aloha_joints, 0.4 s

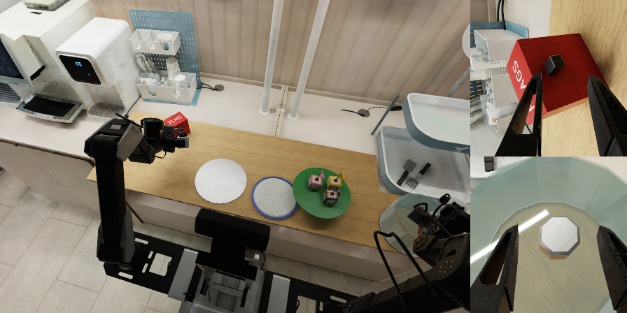R joints -32 107 -30 -41 -2 -3, 343 -555 171, 69 -46 -56, -55 -84 0, 54. L joints 7 129 -46 -46 -14 88, 481 356 135, 84 -11 -54, -55 -9 -83, 30. Camera -95 -41 904, 56 15 -82, 26 -97 0
[0.120, 2.245, -0.803, -0.798, -0.237, 1.528, 0.33, -0.555, 1.866, -0.526, -0.718, -0.036, -0.045, 0.60]

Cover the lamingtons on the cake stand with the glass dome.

[0.120, 2.185, -0.764, -0.795, -0.241, 1.526, 0.33, -0.555, 1.867, -0.528, -0.719, -0.036, -0.045, 0.60]
